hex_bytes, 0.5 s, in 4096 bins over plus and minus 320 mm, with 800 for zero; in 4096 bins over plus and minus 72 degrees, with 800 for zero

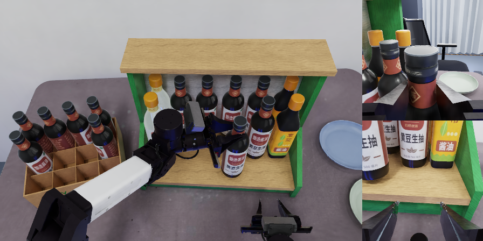R 205 770 286, 3 26 96, 100 -1 -3, 46. L 114 588 404, 98 3 18, 18 2 -98, 28. Camera 871, -4 80 60, 100 5 0

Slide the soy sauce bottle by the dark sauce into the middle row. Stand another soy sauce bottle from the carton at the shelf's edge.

8008008008008008007968007FF803800800800E2D
